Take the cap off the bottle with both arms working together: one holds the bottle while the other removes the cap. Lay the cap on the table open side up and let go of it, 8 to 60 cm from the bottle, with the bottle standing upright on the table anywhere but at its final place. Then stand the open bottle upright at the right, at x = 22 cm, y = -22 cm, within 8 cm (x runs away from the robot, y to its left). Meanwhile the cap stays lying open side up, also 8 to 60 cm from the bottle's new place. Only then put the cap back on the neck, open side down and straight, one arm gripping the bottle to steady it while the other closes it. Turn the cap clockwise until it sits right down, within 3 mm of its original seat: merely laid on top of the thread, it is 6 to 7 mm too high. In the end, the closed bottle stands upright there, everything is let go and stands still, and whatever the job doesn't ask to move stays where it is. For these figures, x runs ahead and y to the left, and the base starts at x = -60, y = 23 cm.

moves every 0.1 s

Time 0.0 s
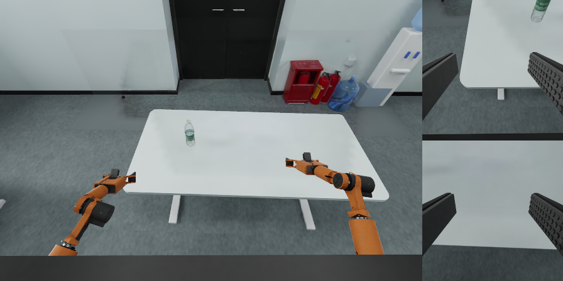C548 R597693393498568573600502501073e605648255 L402702378498566575600504499073e397650238 E500548

R497501497502499503500 L500504500502500500500
R499501495504499505500 L504506502505501499500
R496503490506498508500 L503514501508501499500
R492504487508496511500 L504520500511501499500
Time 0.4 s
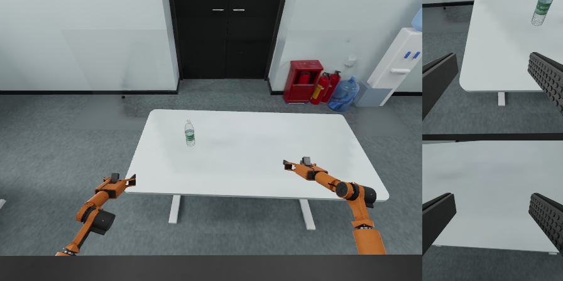C548 R593693390488562577599513505073e608649249 L401707378498560580600504499073e400650234 E500548

R492505485508496513500 L504524499513502499500
R493506485506496514500 L504524499514502499500
R493505485505495515500 L504524500514501499500
R493505485505494516500 L505524501514501499500
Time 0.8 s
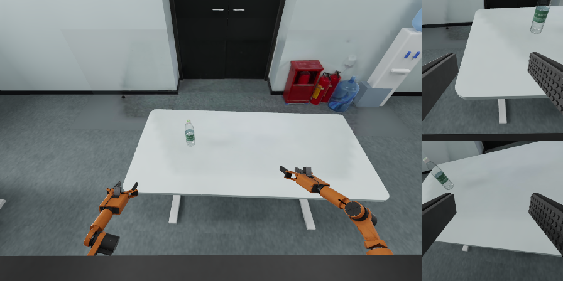C548 R586695383468550580593533516073e618647239 L400719376500544590600504498073e411650233 E500548

R493505485504494517500 L505522502514501498500
R493504486503495517500 L504522502514501498500
R492504487502496518500 L503521503514501498500
R490504486501497519500 L502520504514501498500
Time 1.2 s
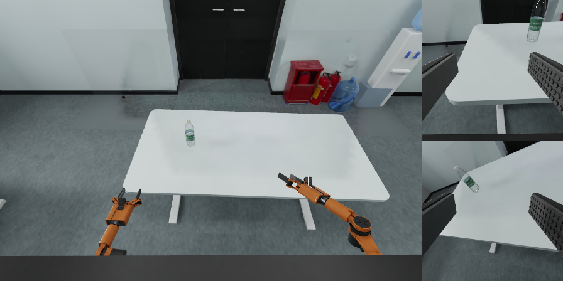C548 R581698376450537578580555525073e620648236 L402732374503526596600502496073e414650248 E500548

R490503487500500519500 L501518505515501498500
R490504486500502519500 L498513505510500499500e466508558
R497504492500501510500 L493509504508500500500e477521521
R502502499 L500505504508501499500e484527502
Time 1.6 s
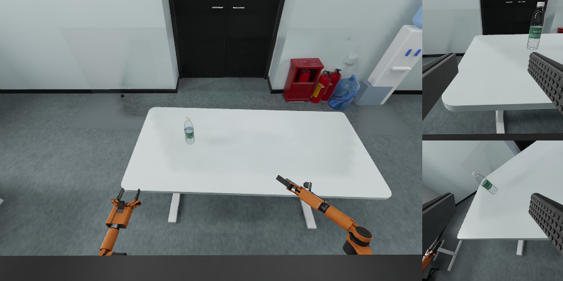C548 R575693369444526578567571524073e614649230 L399731375504514599600501496073e404646267 E500548

R499503495501501506500 L503510501506501500500e484527503
R499503495501501507500 L503511502508501500500e485526505
R496505492500501510500 L503515498505500499500e489526505
R499503496500501507500 L503511500506500499500
